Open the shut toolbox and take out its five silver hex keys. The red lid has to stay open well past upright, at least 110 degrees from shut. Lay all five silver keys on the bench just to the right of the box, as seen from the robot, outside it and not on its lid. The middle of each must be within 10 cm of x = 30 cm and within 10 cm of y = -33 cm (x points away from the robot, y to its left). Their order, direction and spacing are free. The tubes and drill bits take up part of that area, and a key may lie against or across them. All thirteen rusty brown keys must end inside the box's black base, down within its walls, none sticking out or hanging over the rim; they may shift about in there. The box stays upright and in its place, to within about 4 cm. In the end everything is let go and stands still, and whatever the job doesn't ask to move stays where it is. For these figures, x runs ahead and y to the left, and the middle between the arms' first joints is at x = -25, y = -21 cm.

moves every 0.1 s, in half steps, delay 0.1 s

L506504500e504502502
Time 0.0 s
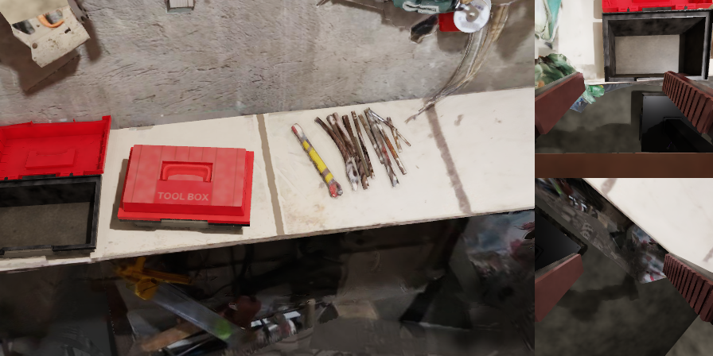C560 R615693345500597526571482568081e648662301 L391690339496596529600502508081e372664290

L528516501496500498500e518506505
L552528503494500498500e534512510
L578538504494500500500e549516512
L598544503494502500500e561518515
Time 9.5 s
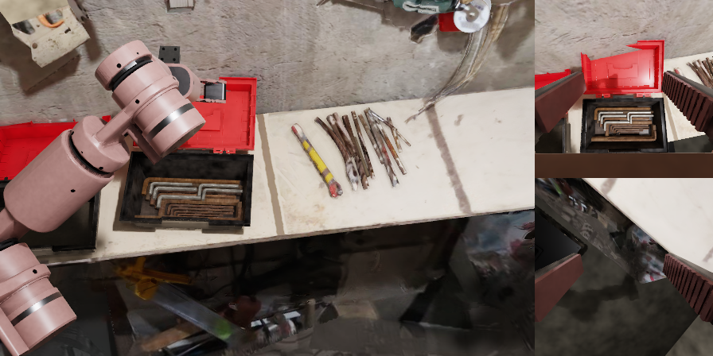C560 R615693345500597526571482568081e648662301 L470676389502583556600499497080e430646308

L493518488500522504460
L489522485500524504460
L489522485500524502460
L491522486500526502474
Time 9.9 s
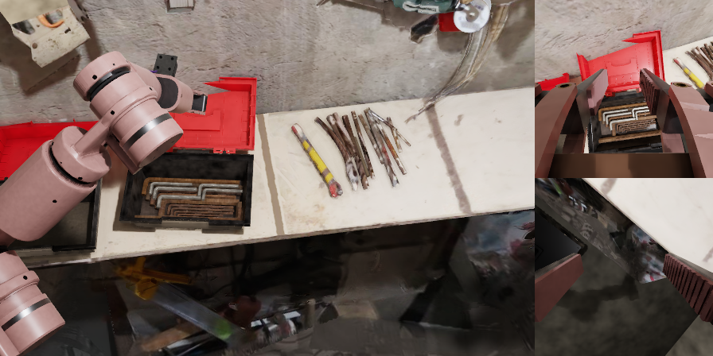C560 R615693345500597526571482568081e648662301 L469679387509583555598502482031e425651307

L489522485500526504487
L489522485500524504500
L489522485500524502500
L489524485502524502500
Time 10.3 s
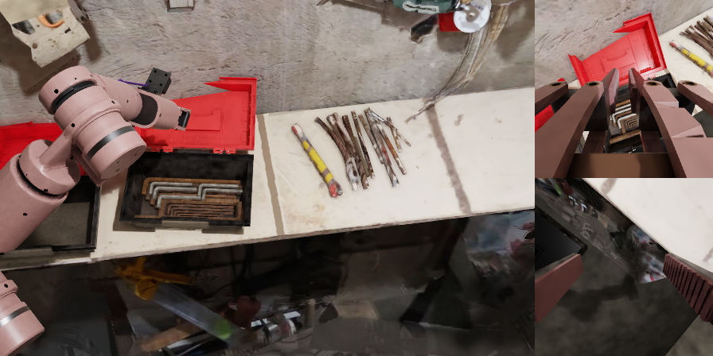C560 R615693345500597526571482568081e648662301 L467683383517583553593504463011e417656306

L489524485502524504500
L489522485500526504500
L491522486500526504500
L489522485500524504500
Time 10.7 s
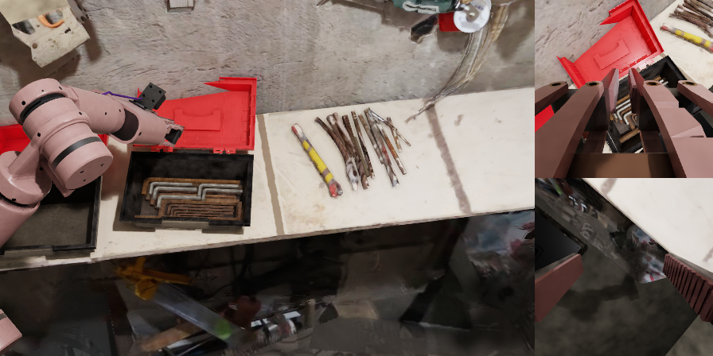C560 R615693345500597526571482568081e648662301 L466688380525583549584507446011e409659304

L491522486500524502500
L491522486500526502500
L489524485500526504500
L489522487500524504500
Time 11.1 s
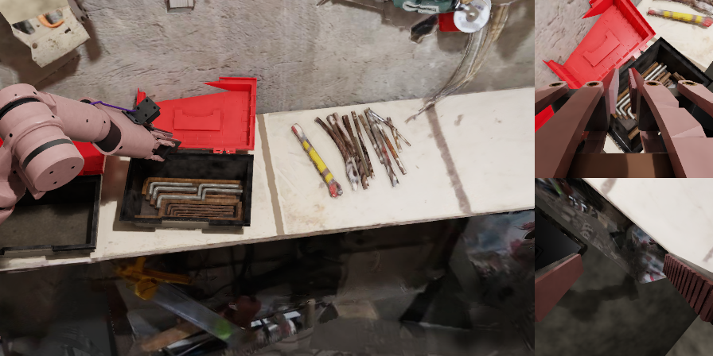C560 R615693345500597526571482568081e648662301 L464693377532584544571509430011e401661303

L491522488500524504500
L491522488500524502500
L491524486500526502500
L491524488500526504500
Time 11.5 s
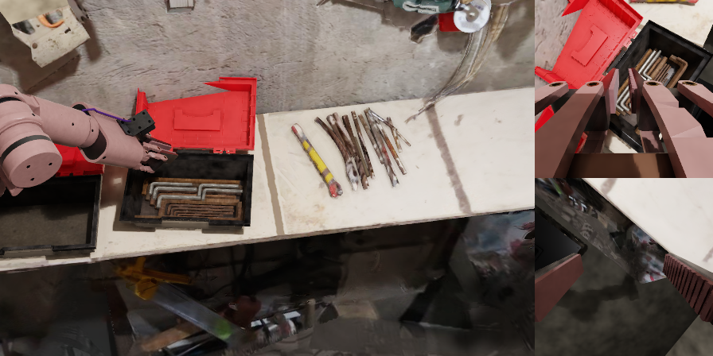C560 R615693345500597526571482568081e648662301 L463697374539584537556510418011e395661302

L493522488500524504500
L493522488500524504500
L493524488502526504500
L495524488502526502500
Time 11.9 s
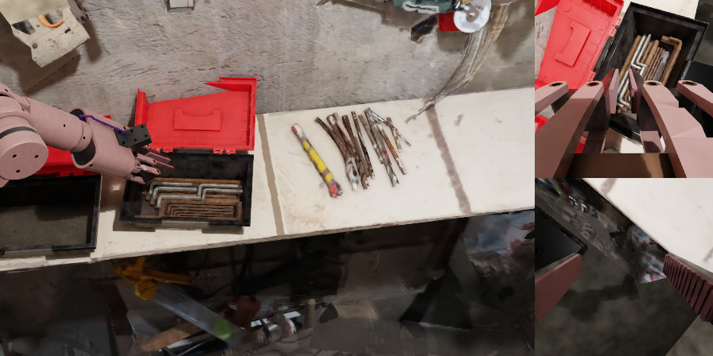C560 R615693345500597526571482568081e648662301 L462702372543586529538512408011e390660302

L495524488500526502500
L494524490500524504500
L496524492500522504500
L498514496500514502500
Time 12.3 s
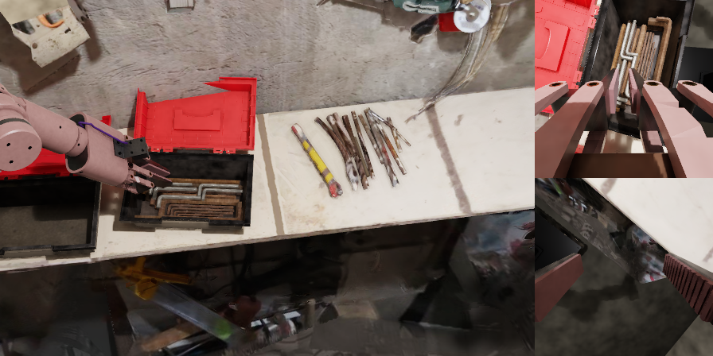C560 R615693345500597526571482568081e648662301 L461707369546586521520513403011e387659302

L500512496500512502500
L502516496500516502500
L500516496500516502500
L500508498500508502500
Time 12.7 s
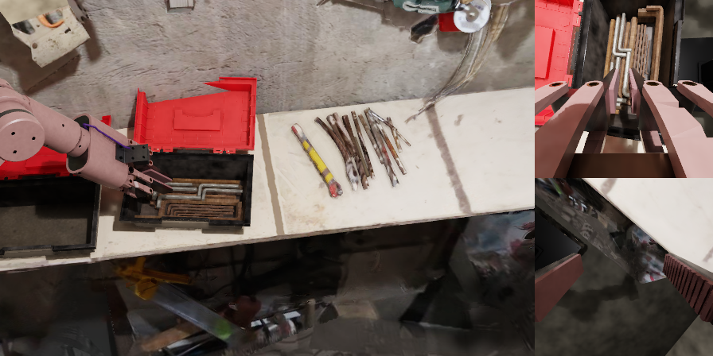C560 R615693345500597526571482568081e648662301 L461711368546587516508514401011e387657304

L502508498500506502500
L504510498500510500500
L504510498500510500500
L504510500500508502500
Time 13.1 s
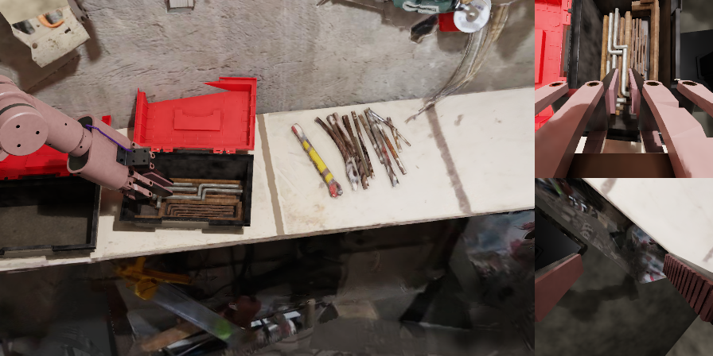C560 R615693345500597526571482568081e648662301 L461713368546588513502514401011e387656305

L502508500500506502500
L504506500
L504506500
L504506500
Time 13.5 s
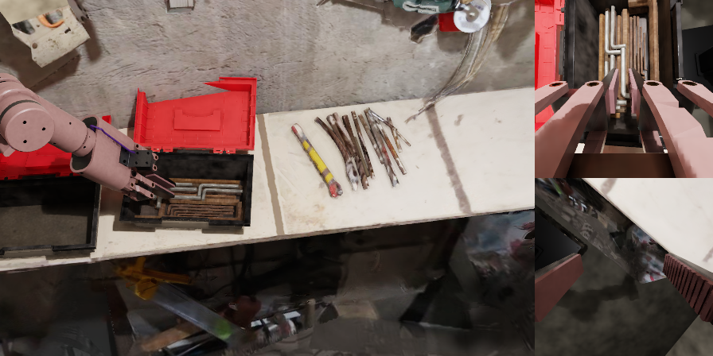C560 R615693345500597526571482568081e648662301 L461714368546588511498514401011e388655306

L504506500
L502506500
L502504500
L502504500
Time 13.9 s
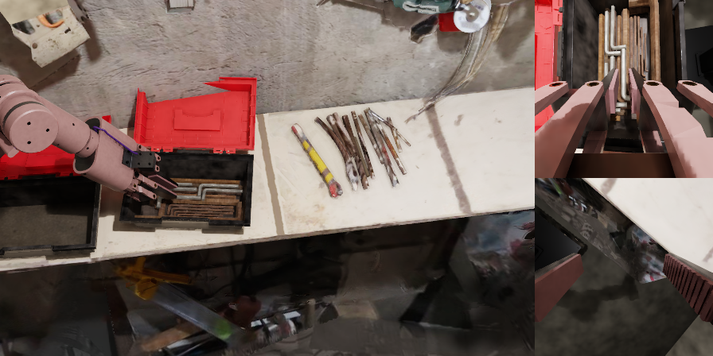C560 R615693345500597526571482568081e648662301 L462715368546588511498514401011e389656306

L502504500
L502504500
L502504500
L502504500
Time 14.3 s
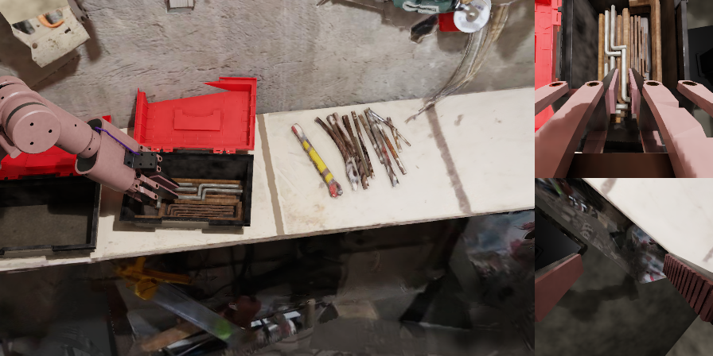C560 R615693345500597526571482568081e648662301 L463716368546588512498514401011e389656306

L502504500
L502504500
L502504500
L502504500
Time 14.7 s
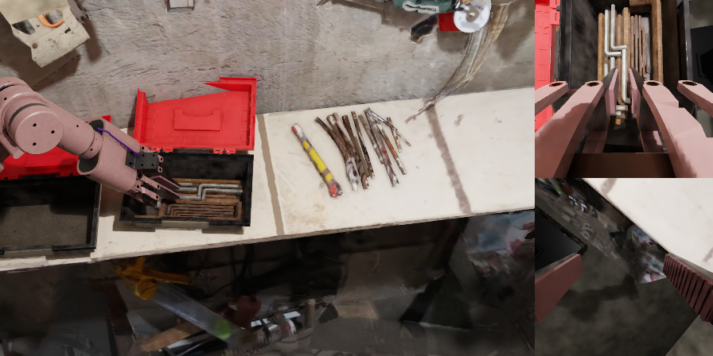C560 R615693345500597526571482568081e648662301 L463717368546588512498514401011e390656306

L502504500
hold
hold
hold
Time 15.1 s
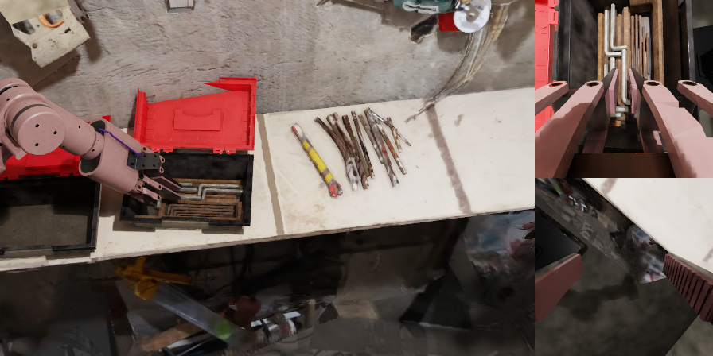C560 R615693345500597526571482568081e648662301 L463717369546588512498514401011e390656305

hold
L502508500
L504516500500502498500
L502516500
L500512500
L500508498
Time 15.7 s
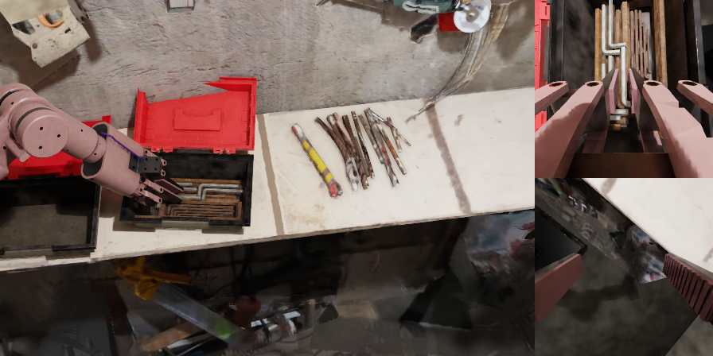C560 R615693345500597526571482568081e648662301 L464720369547588511497514401011e390657305

L500504498
L500502500498500500495
L500502500498500500495
L500500500500500500495
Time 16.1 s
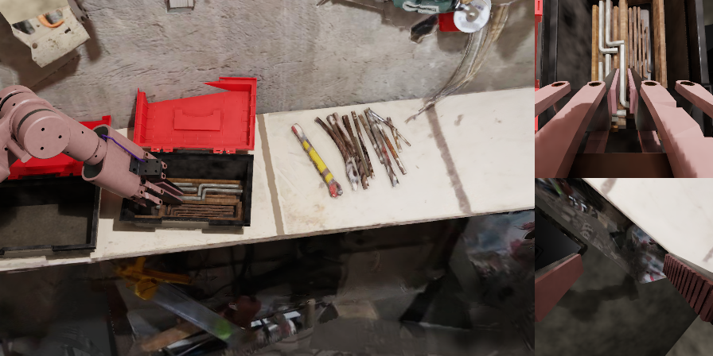C560 R615693345500597526571482568081e648662301 L464721368547588511497513401008e391657305

L500500500500500500495
L500500500500500500495
L500500500500500500495
L500500500500500500507
hold
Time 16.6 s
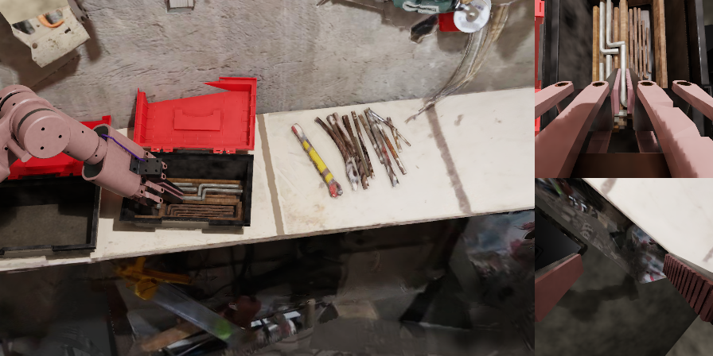C560 R615693345500597526571482568081e648662301 L464721368547588511497514401006e391657305

L500488500
L500476500
L500474502
L500472502
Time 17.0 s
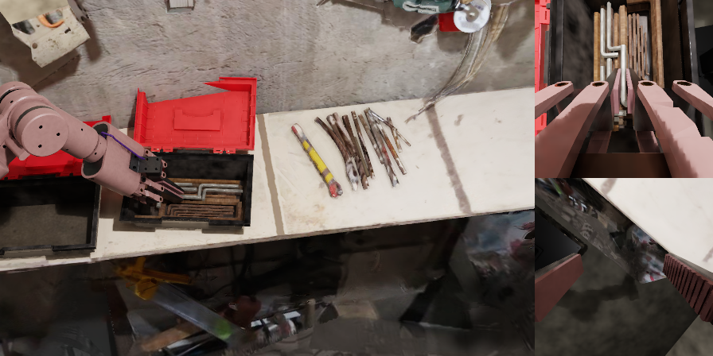C560 R615693345500597526571482568081e648662301 L464718368547588511497514401006e391656305

L500472502
L500472500
L500472500
L500472502
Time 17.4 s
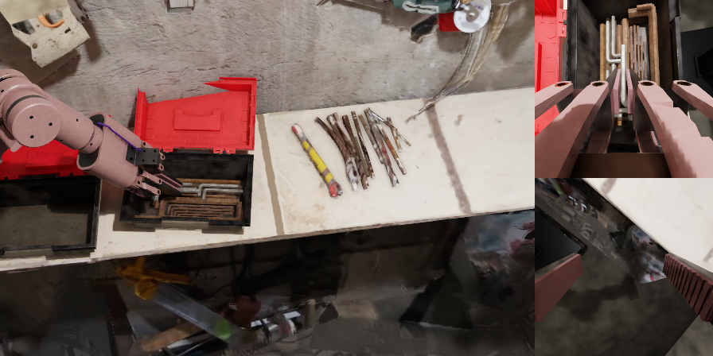C560 R615693345500597526571482568081e648662301 L464713368547588510497514401006e390654307

L500472502
L500470502
L500472502
L500472502
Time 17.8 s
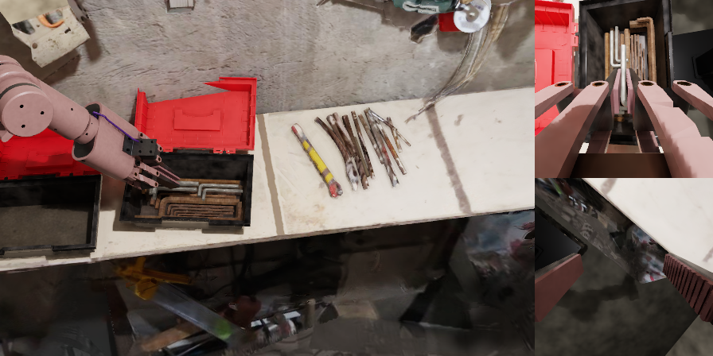C560 R615693345500597526571482568081e648662301 L464707368547588510497514401006e390652308

L500484500
L500494500
hold
hold
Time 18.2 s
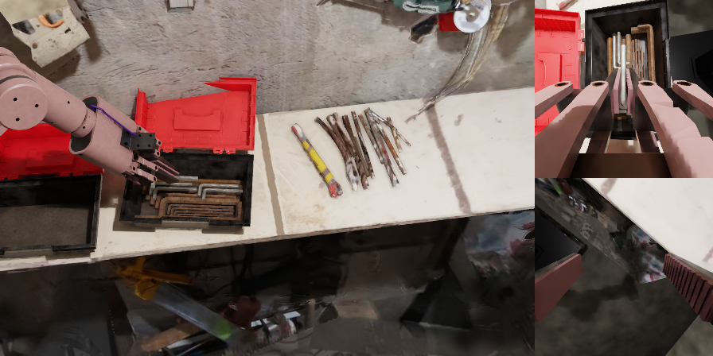C560 R615693345500597526571482568081e648662301 L464704368547587511497514401006e391651309

hold
L517504511500496500500e516500505
L564514533500482502500e560496511
L620514550504470504500e607492515
L660502552512468505500e640480511
L674482545518474503500e644470501
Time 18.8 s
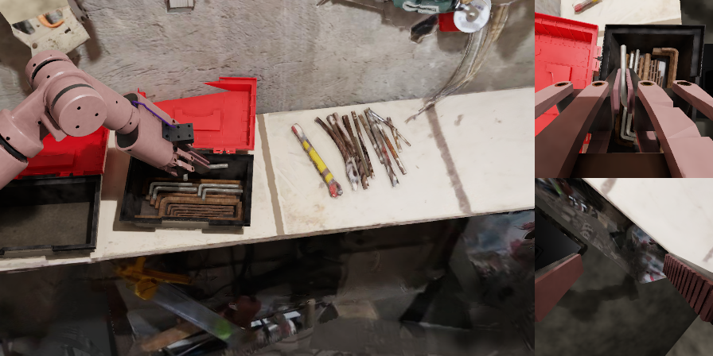C560 R615693345500597526571482568081e648662301 L481706377542588520514516402006e405649311

L657466528520482501500e626466494
L604468511516492501500e578476492
L544484502508498500500e530490495
L508496498
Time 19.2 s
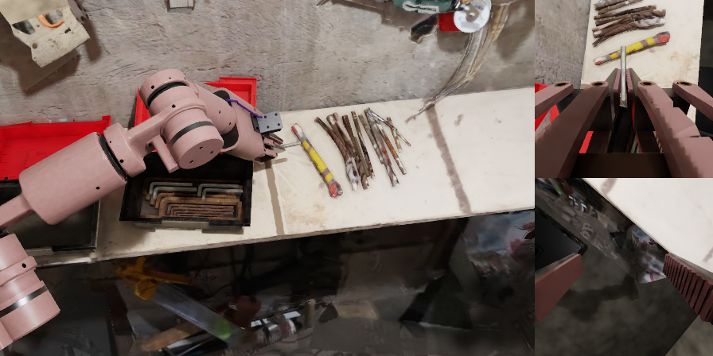C560 R615693345500597526571482568081e648662301 L507701382539585535525527407006e427644310

L500500500
hold
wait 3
L504512502
L508522506
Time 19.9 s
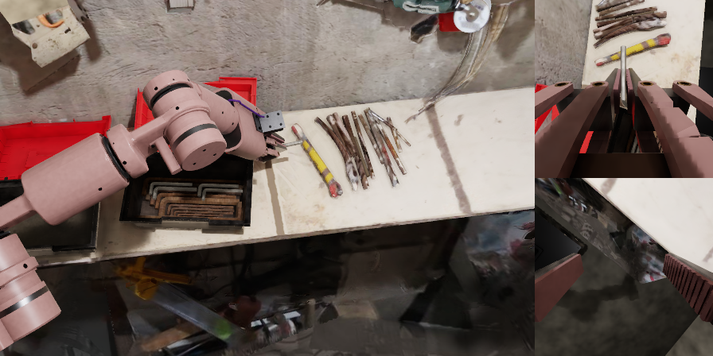C560 R615693345500597526571482568081e648662301 L508701383538585536526528407006e428644310

L510524506
L508524504
L508526504
L506526504
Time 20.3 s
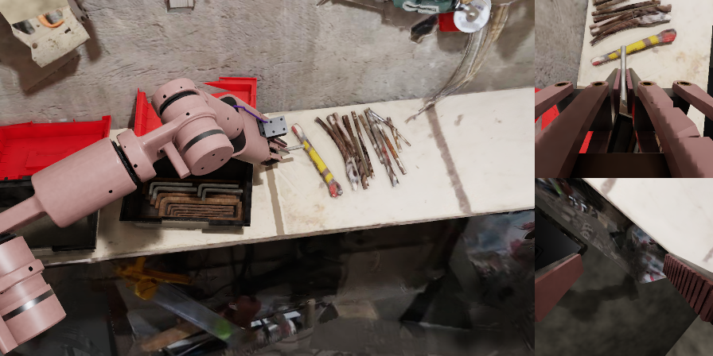C560 R615693345500597526571482568081e648662301 L509707384538585536526527407006e429644310

L506526502
L504528502
L504528502
L504528502
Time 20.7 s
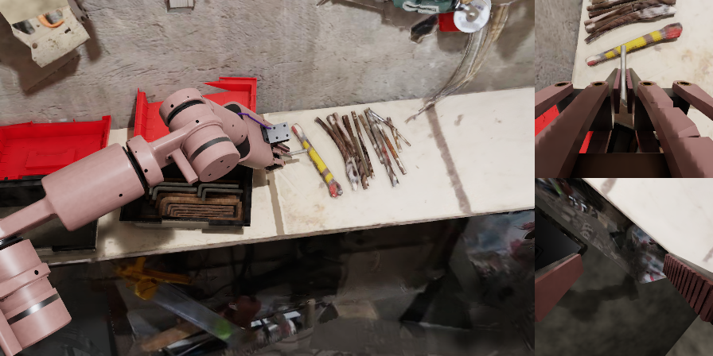C560 R615693345500597526571482568081e648662301 L510712385538585536526528407006e431644309

L502528500
L502528500
L500528500
L500528500
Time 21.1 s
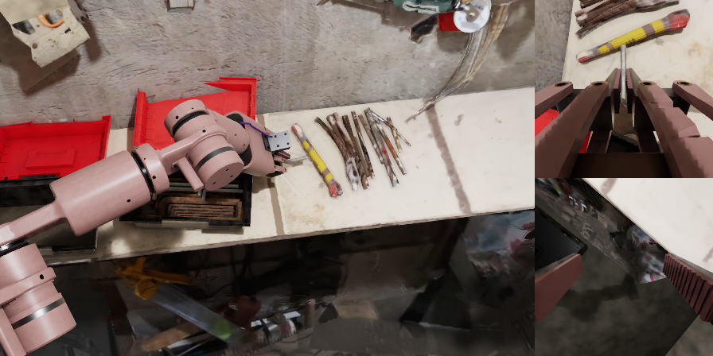C560 R615693345500597526571482568081e648662301 L511718385538585536526528407006e433644308

L500522500
L500516498
L500510500
L500508500
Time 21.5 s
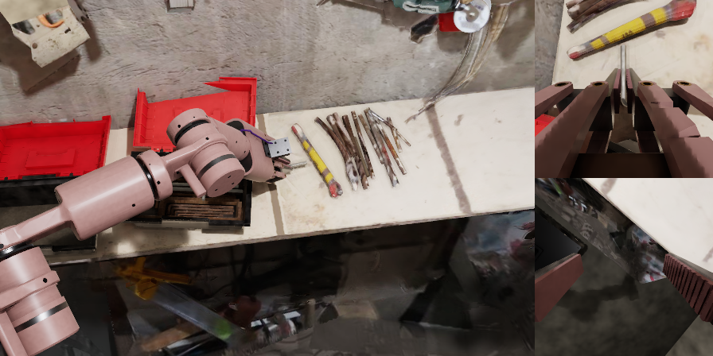C560 R615693345500597526571482568081e648662301 L511722385538585536526528407006e434644307

L500504500500502500514
L500502500500502500514
L500500500500500500511
hold
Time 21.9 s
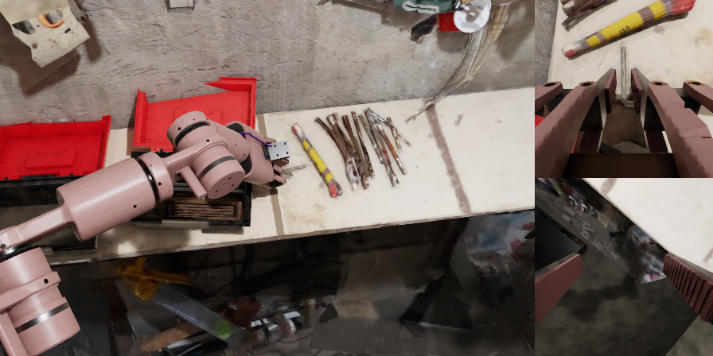C560 R615693345500597526571482568081e648662301 L511724385538585536525528407018e434644307

hold
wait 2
L500490500
L498480500
L498474500500502500505
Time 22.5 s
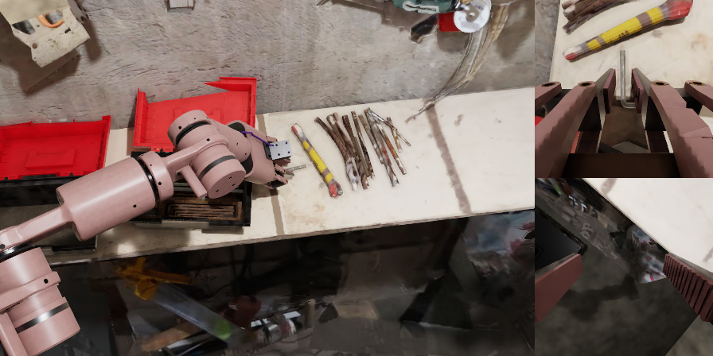C560 R615693345500597526571482568081e648662301 L511722384539585536525528407018e434644307

L496474500498502500505e483490513
L496476500e483490513
L492476502500502500500
L492476500498504498500
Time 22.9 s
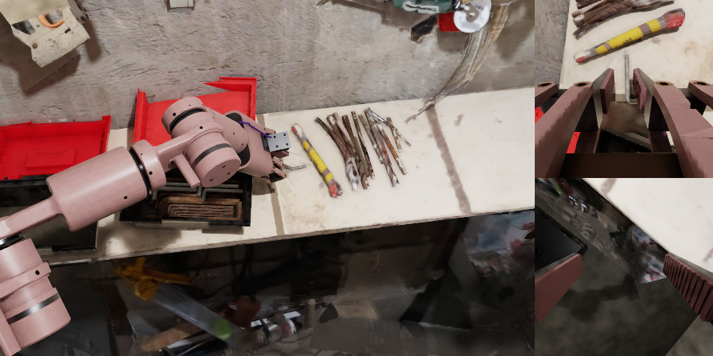C560 R615693345500597526571482568081e648662301 L510717384539585534524527407022e431643309

L490476500498504500500
L490476500498504500500
L490478500496506500500
L486478499496506500500
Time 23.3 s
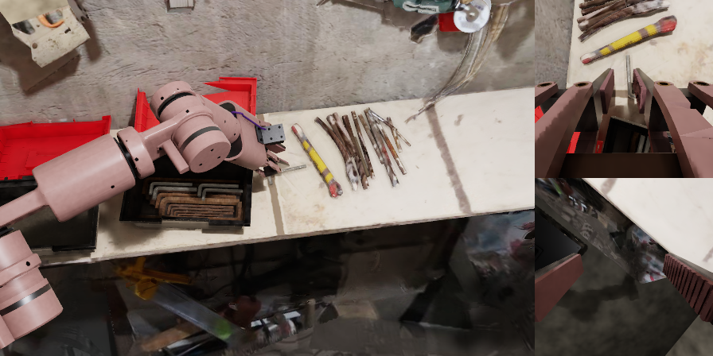C560 R615693345500597526571482568081e648662301 L509712384541586531520525405022e428642311

L484478499496506500500
L484482497496506498500
L484480497496506498500
L482482497494508500500
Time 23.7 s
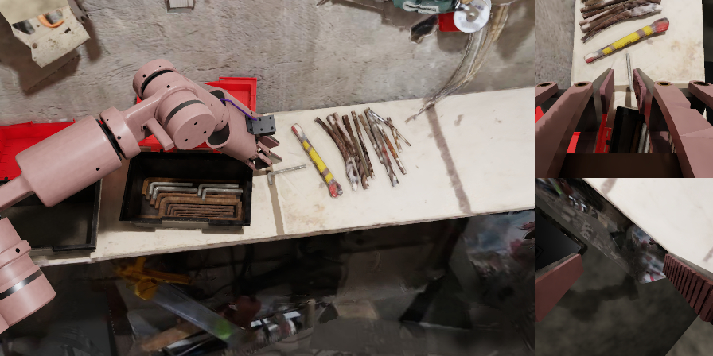C560 R615693345500597526571482568081e648662301 L505708383543586526516522404022e426639313

L480482499494508500500
L480484499494508500500
L480486497494508500500
L490490500
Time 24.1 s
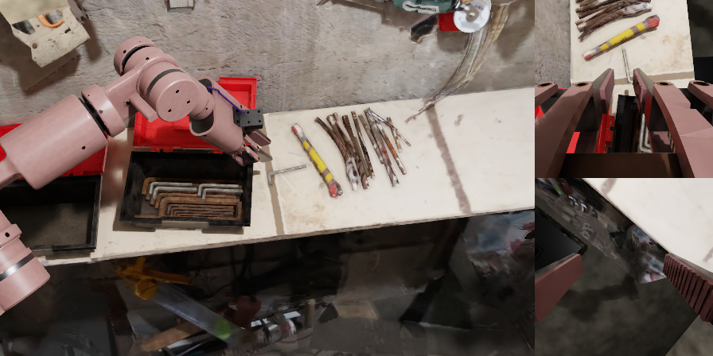C560 R615693345500597526571482568081e648662301 L501704382544587519509517402022e424635315

L496496502
hold
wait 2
L480504497498502500500e482508501
L428514492494506498500e440526503
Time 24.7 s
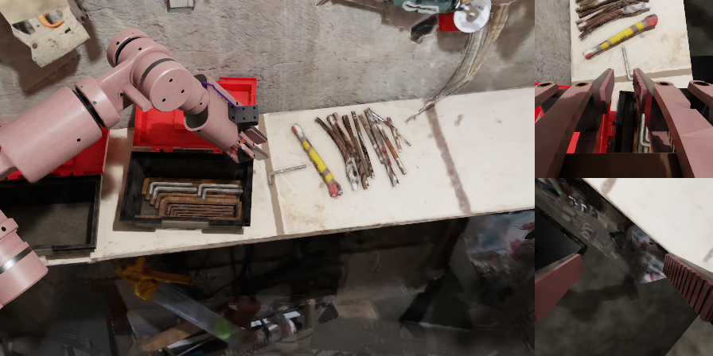C560 R615693345500597526571482568081e648662301 L500703382545588518508516402022e421635316

L371522484490508498500e396542501
L339522472490510500500e374542494
L349514467492514500500e385532486
L397506475496510502500e424518488
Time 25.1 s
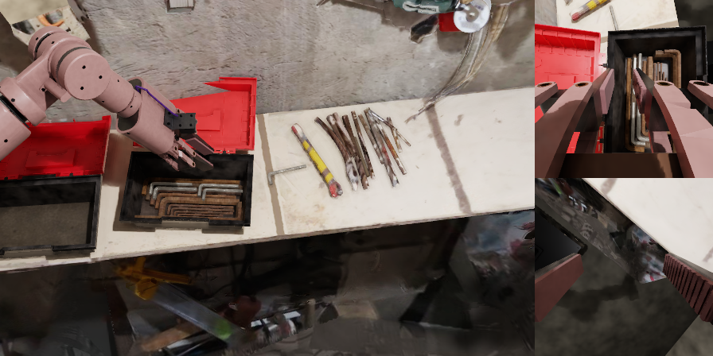C560 R615693345500597526571482568081e648662301 L474707378547588509500510401022e403642315

L458502492e468506494
L492500500
L498500500
hold
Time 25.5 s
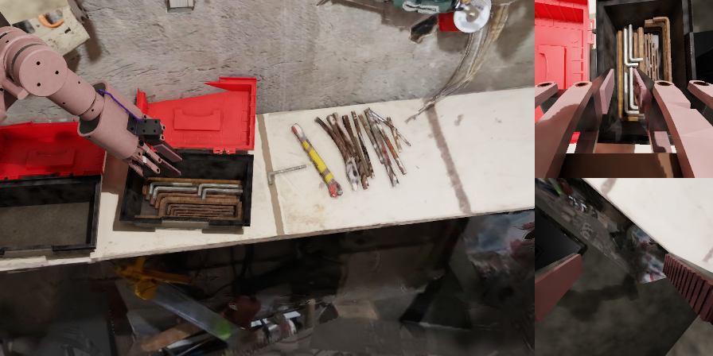C560 R615693345500597526571482568081e648662301 L464707375546588507497509400022e395643314

hold
L496508498
L490516498
L486522497
L488522497
L490522498500498498500
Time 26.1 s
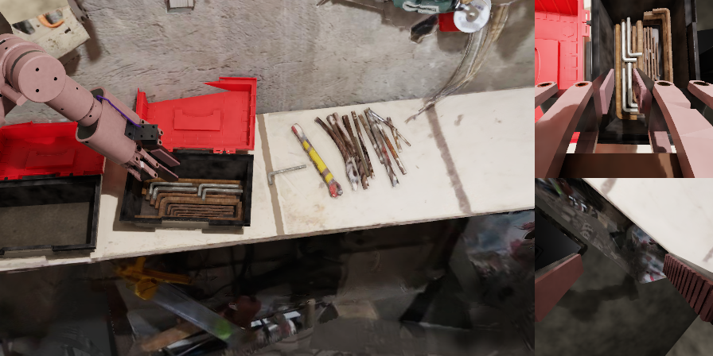C560 R615693345500597526571482568081e648662301 L463710375546588506497509400022e394645313

L492524498
L492524498
L494524498
L496524498
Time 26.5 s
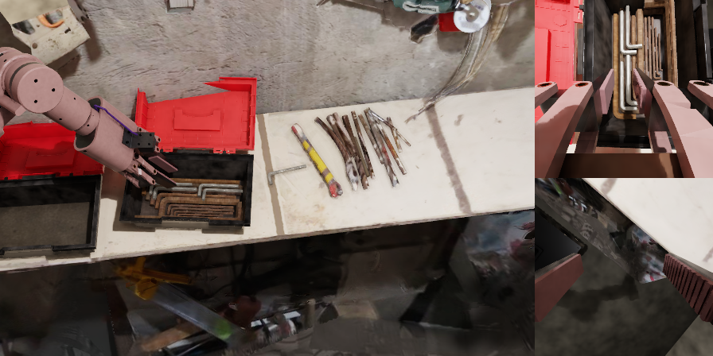C560 R615693345500597526571482568081e648662301 L461715374547588507498509400022e392647311

L498524498
L500520500
L500516500
L500512500
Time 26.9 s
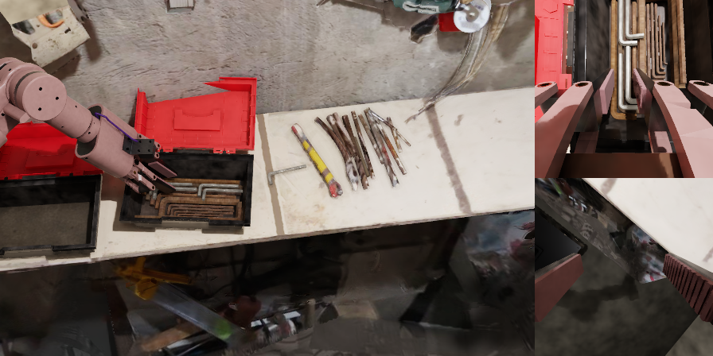C560 R615693345500597526571482568081e648662301 L461719375547588507498509400022e393649311

L500512500
L500508500
L500506498
L498502498500500500495
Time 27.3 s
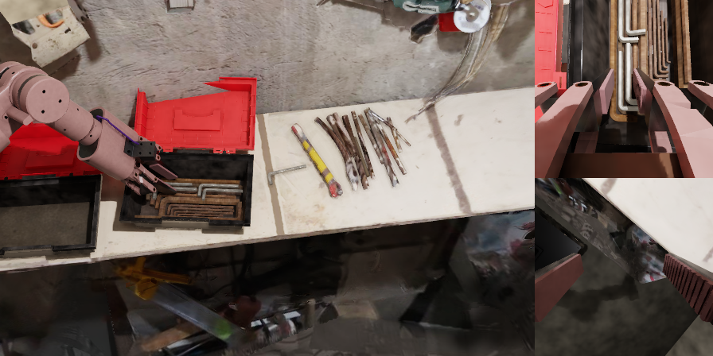C560 R615693345500597526571482568081e648662301 L461721375547588507498509400022e393649311

L498502500500500500495
L500502500500500500493
L500500500500500500493
L498502498500500500493
